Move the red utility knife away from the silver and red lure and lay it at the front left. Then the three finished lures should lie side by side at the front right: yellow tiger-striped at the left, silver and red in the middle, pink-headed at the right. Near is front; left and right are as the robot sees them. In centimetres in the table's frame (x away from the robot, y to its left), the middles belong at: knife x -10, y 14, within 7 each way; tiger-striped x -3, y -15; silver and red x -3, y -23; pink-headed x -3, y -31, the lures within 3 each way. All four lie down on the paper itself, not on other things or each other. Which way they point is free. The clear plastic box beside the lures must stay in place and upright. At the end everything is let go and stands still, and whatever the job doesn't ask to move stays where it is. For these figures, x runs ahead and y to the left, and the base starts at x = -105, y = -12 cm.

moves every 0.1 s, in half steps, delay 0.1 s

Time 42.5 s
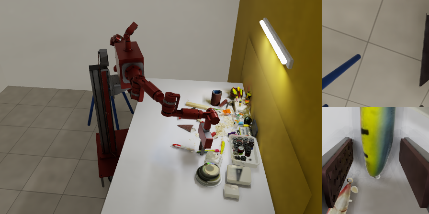C534 R557814582490599498510500401031e503720566 L423873846517598504523500403094e401754894 E476539

R500500500500500500487
R500500500500500500489
R500500500500500500489
R500500500500500500490
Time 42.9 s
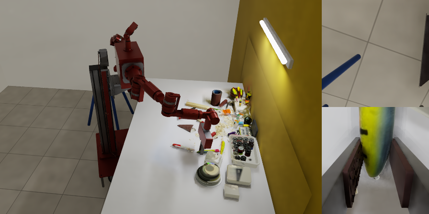C534 R557814582490599498510500401021e503720566 L423873846517598504523500403094e401754894 E476539

R500486500
R500472500
R500446500
R500426500
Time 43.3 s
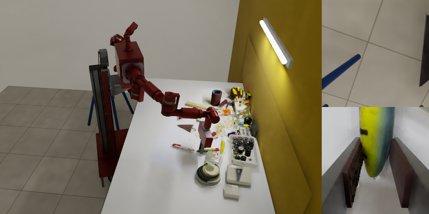C534 R557810582489599499511500401021e502719566 L423873846517598504523500403094e401754894 E476539

R484430499500514498490
R465442499500528498490
R477468496500518500490
R495492497
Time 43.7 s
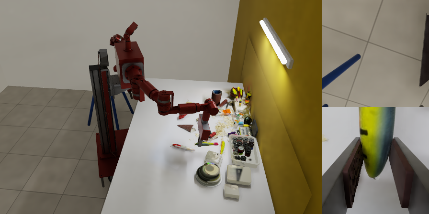C534 R552796582490599499498499400021e498715563 L423873846517598504523500403094e401754894 E476539

hold
hold
hold
R491504496500502500490e489500494
R464514483498510498490e464500481
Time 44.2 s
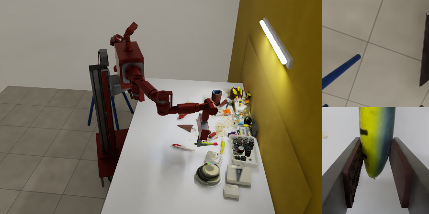C534 R552797581489599499498499400021e494715562 L423873846517598504523500403094e401754894 E476539

R429524469496520499490e428500467
R400532468498524498490e405500463
R380536478500528500490e387500464
R373536493500530500490e385500473
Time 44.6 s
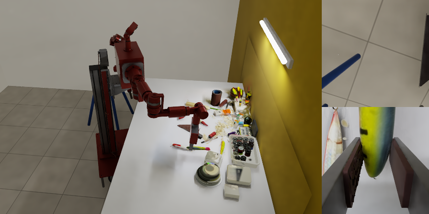C534 R533803577491600499481498402021e479715556 L423873846517598504523500403094e400754894 E476539

R382532510502528502490e393500483
R403524516504522501490e413500492
R442512515504512499490e445500498
R479504506e480500500
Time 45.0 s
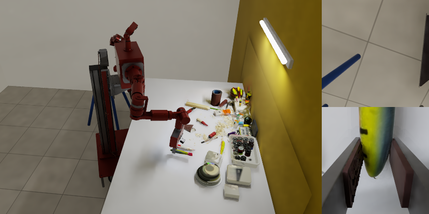C534 R514808579491600503466499406021e461715553 L423873846517598504523500403094e401754894 E476539

R496500501
hold
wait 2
R500508500
R498518500
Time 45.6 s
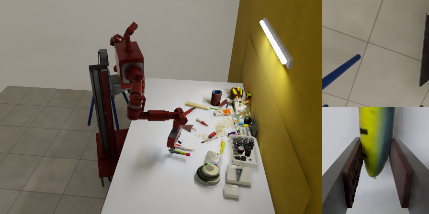C534 R512809579491600504465500406021e458715553 L423873846517598504523500403094e401754894 E476539

R498520498
R500522500
R500516500
R500508500
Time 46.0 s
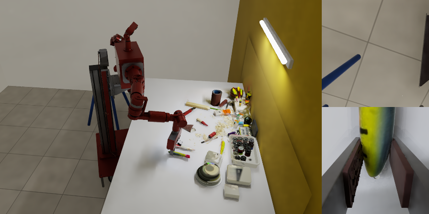C534 R511813580491600504465500406021e459715553 L423873846517598504523500403094e401754894 E476539

R500502500500500500519
R500500500500500500519
R500500500500500500508
hold
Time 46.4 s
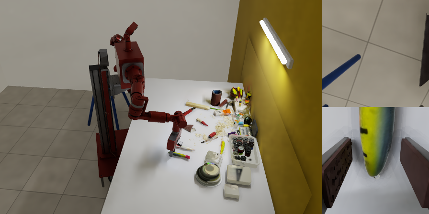C534 R512814580491600504465501406040e460715553 L423873846517598504523500403094e401754894 E476539

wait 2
R500484500
R500468500
R500448498
R500434498
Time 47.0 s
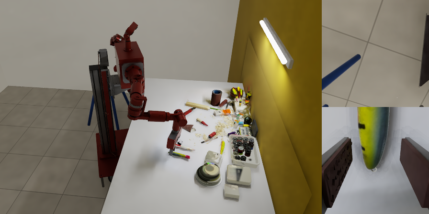C534 R511809579490599503465500406040e459715553 L423873846517598504523500403094e401754894 E476539

R521438504500516500500
R540448508500532500500
R527470505500520500500
R507492503
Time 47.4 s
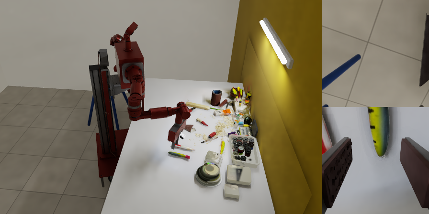C534 R516797580491600505453500412040e460716553 L423873846517598504523500403094e401754894 E476539

hold
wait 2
R506500497500502500500e504498501
R525498493498510498500e518498501
R549496489498518498500e537496503
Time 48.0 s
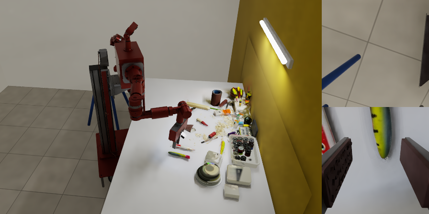C534 R518797580491599505449500414040e464716554 L423873846517598504523500403094e401754894 E476539

R573494486497526496500e556494505
R591494486495536495500e569496509
R606494490495540495500e582496515
R617494494497544496500e592498523
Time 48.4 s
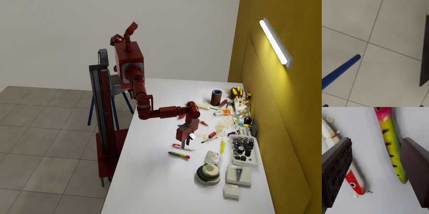C534 R537796576496600503428499431040e477715556 L423873846517598504523500403094e401754894 E476539

R624496500499550496500e597500530
R625500512501552494500e597502538
R622502519501554496500e595504547
R616506529504554497500e596508555
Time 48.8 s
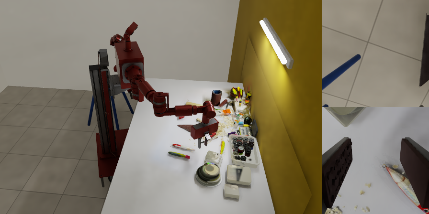C534 R564796577500600504406502466040e497716564 L423873846517598504523500403094e401754894 E476539

R606512541504552497500e589510558
R592518545506550501500e581512562
R581520548506546501500e574514565
R564522547505542503500e561514562
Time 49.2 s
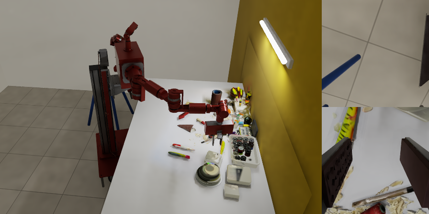C534 R585799586503600507400503505040e515719576 L423873846517598504523500403094e401754894 E476539

R550522545505536503500e551514555
R536520540505528503500e537512546
R524514528503520504500e527508535
R513508516500512502500e514504520
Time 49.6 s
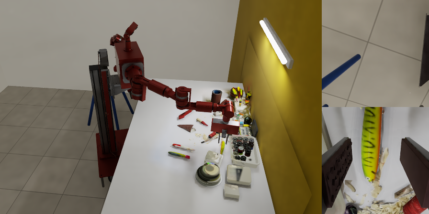C534 R593803593503600509403501525040e523721585 L423873846517598504523500403094e401754894 E476539

R505504507e503500506
hold
hold
hold
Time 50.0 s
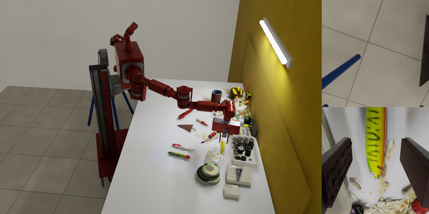C534 R594804595503600510404500529040e525722588 L423873846517598504523500403094e401754894 E476539

hold
R500510502
R502522502
R502528502
R500520502
R500518500
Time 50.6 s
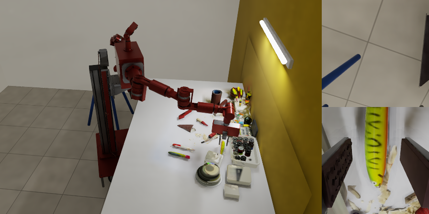C534 R594808595503600509404500529040e526724589 L423873846517598504523500403094e401754894 E476539

R500524500
R500522500
R500518500
R500520500
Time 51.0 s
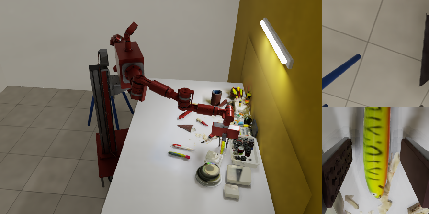C534 R594813595503600509404500529040e526726589 L423873846517598504523500403094e401754894 E476539

R500512500502500500470
R500502500502500500470
R500500500500500500485
R500500500500500500488
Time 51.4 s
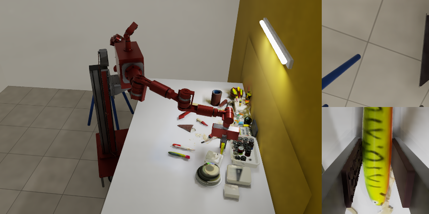C534 R594815595503599510404500529022e526727589 L423873846517598504523500403094e401754894 E476539

R500498500500500500488
R500498500500500500488
R500486500
R500472500
R500446500
R500426500
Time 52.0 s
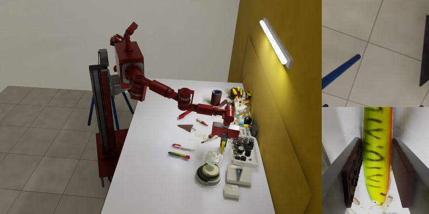C534 R595810595503599511404500529022e526725589 L423873846517598504523500403094e401754894 E476539

R485430505500486500490
R465440511500474500490
R478466504500484500490
R496492499
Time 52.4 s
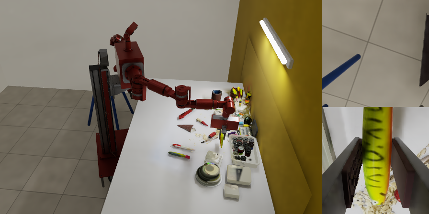C534 R590796597502599511402500518022e523719585 L423873846517598504523500403094e401754894 E476539

hold
hold
hold
R498498500500498498490e497498494
R494500501498490498490e492498489
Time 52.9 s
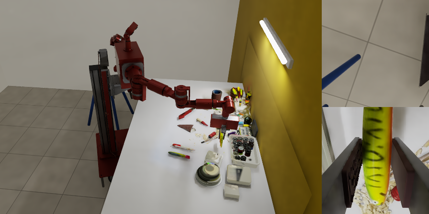C534 R590797597502599511401500517022e522718584 L423873846517598504523500403094e401754894 E476539

R486504503496478499490e489500488
R477506508495468497490e481500477
R467508510493460497490e476498472
R456512515493452497490e472498469
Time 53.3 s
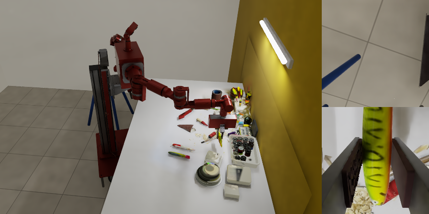C534 R587797598502600508400502498022e519718581 L423873846517598504523500403094e401754894 E476539

R445516519493448497490e467498466
R433518521494446499490e465498464
R421520525496442503490e463498466
R412522527499440504490e461496467
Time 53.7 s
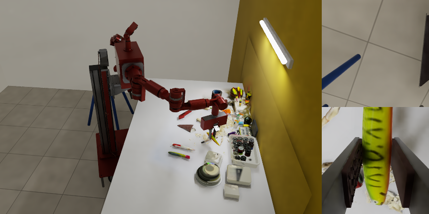C534 R572802603500600503412502453022e512718573 L423873846517598504523500403094e401754894 E476539

R404522529501442504490e459496467
R398522530501444504490e457496469
R397520528501448506490e460496473
R399516527503452506490e463498477
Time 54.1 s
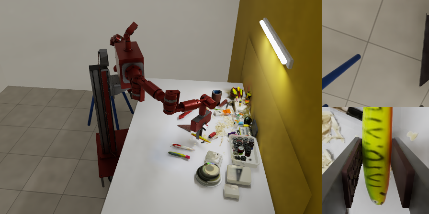C534 R554806609496600502436499423022e505717567 L423873846517598504523500403094e401754894 E476539

R405512524505458505490e465498478
R421508521505466505490e473496485
R440504516503476506490e482496489
R463502509503486504490e489498494
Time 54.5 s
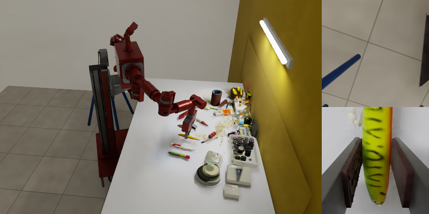C534 R536808614492600503461500408022e498717564 L423873846517598504523500403094e401754894 E476539

R484500503e493500495
R494500501
R496500503
R496500503
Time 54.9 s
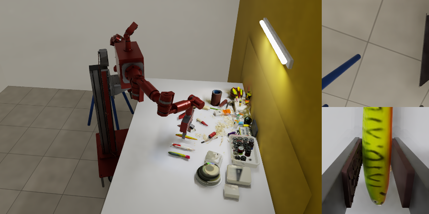C534 R533809614490599503465500406022e497717563 L423873846517598504523500403094e401754894 E476539

R496500501
R496498501
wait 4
R498508500
R500518500
R500522500
R500522500
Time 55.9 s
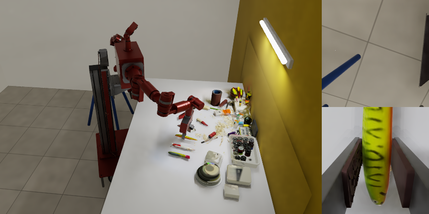C534 R532811615491599504465500406022e497717563 L423873846517598504523500403094e401754894 E476539

R500516500
R500508500
R500502500500500500518
R500500500500500500518
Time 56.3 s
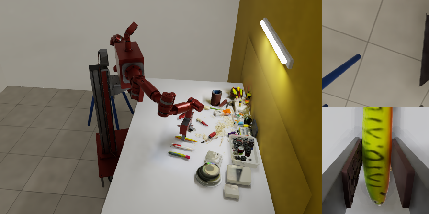C534 R532814615490599504465500406026e498718563 L423873846517598504523500403094e401754894 E476539

R500500500500500500509
hold
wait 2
R500478500
R500454500
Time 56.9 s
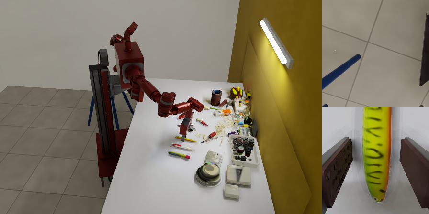C534 R532813615490599504465500406039e498718563 L423873846517598504523500403094e401754894 E476539

R504428491499500496505
R507412482499500494505
R514412467496502489516
R520416453495502483514
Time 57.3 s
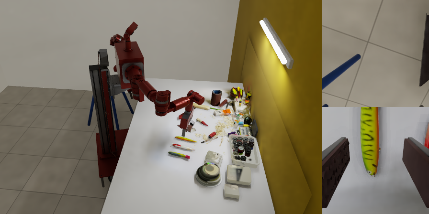C534 R533798612493600502465500406049e493715561 L423873846517598504523500403094e401754894 E476539

R520418447495500483517
R520418445494500481513
R520418447494500481518
R520418447493502483514
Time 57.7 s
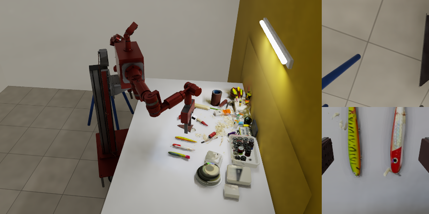C534 R537780601506600498465500406077e485714558 L423873846517598504523500403094e401754894 E476539

R518432456495502485513
R514444465496500489509
R506470480
R501492496
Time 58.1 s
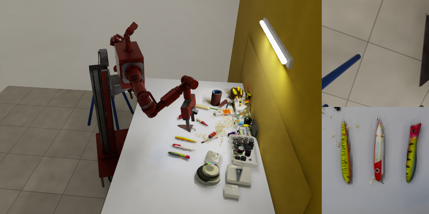C534 R540767592516599494465500406094e480714556 L423873846517598504523500403094e401754894 E476539

hold
hold
hold
hold
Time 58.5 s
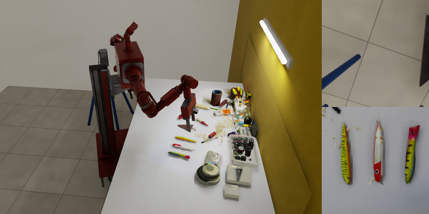C534 R541767592516598494465500406094e480714556 L423873846517598504523500403094e401754894 E476539

hold
hold
hold
hold
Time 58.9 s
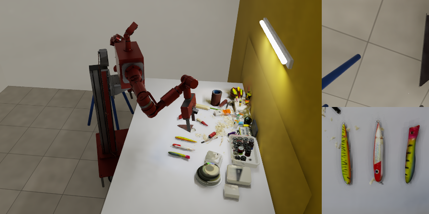C534 R540767592516598494465500406094e480714556 L423873846517598504523500403094e401754894 E476539

hold
hold
hold
hold
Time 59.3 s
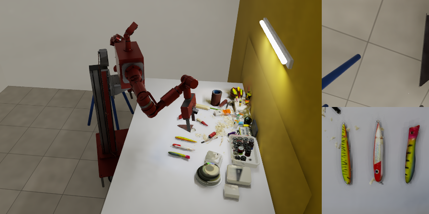C534 R540767592516598494465500406094e480714556 L423873846517598504523500403094e401754894 E476539

done
